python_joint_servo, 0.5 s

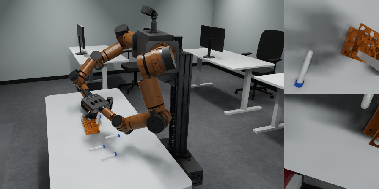R joints 157 -82 -28 26 -147 -65 17, 504 -54 56, 36 6 -93, -28 -95 -17, 51, tips -93 -73 150, -114 -134 144, -80 -143 149, -37 -90 43, -19 -109 35. L joints -74 -87 -81 91 -142 -43 -47, 455 116 159, -11 -43 -90, 90 -43 10, 20, tips -95 80 143, -92 109 145, -58 111 138, -37 91 43, -18 109 35. Torso joints 583. Base. Head 0 60. Camera 549 1800 886, -22 -91 -34, -97 23 0
right.servo_j([2.749, -1.424, -0.492, 0.460, -2.572, -1.136, 0.290])
right.gripper.move(0.051)
right.move_thumb(-0.093, -0.073, 0.150)
right.move_index(-0.114, -0.134, 0.144)
right.move_middle(-0.080, -0.143, 0.149)
right.move_ring(-0.037, -0.090, 0.043)
right.move_little(-0.019, -0.109, 0.035)
left.servo_j([-1.291, -1.512, -1.417, 1.583, -2.474, -0.745, -0.821])
left.gripper.move(0.020)
left.move_thumb(-0.095, 0.080, 0.143)
left.move_index(-0.092, 0.109, 0.145)
left.move_middle(-0.058, 0.111, 0.138)
left.move_ring(-0.037, 0.091, 0.043)
left.move_little(-0.018, 0.109, 0.035)
torso.move(0.583)
base.move(0.000, 0.000, 0.000)
head.move(0.000, 1.045)

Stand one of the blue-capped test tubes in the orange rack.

right.gripper.move(0.050)
right.move_index(-0.113, -0.134, 0.145)
right.move_little(-0.019, -0.109, 0.034)
left.servo_j([-1.246, -1.623, -1.454, 1.607, -2.521, -0.596, -0.913])
left.gripper.move(0.018)
left.move_ring(-0.037, 0.091, 0.042)
left.move_little(-0.019, 0.109, 0.035)
